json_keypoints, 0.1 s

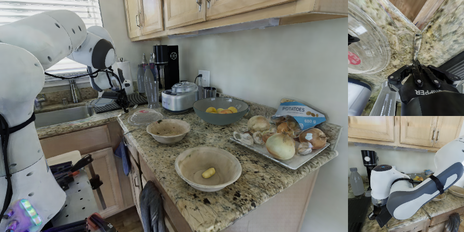R 475 662 14, 21 11 -97, -50 87 -1, 9. Camera 118 -486 410, 51 78 -37, 83 -56 -5
{"arm": {"points": [449.9, 648.5, 131.0, 481.7, 649.3, 14.4, 467.4, 674.3, 14.2]}}

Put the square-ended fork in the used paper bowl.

{"arm": {"points": [442.4, 643.2, 167.6, 472.0, 648.3, 51.0, 462.2, 665.9, 51.0]}}
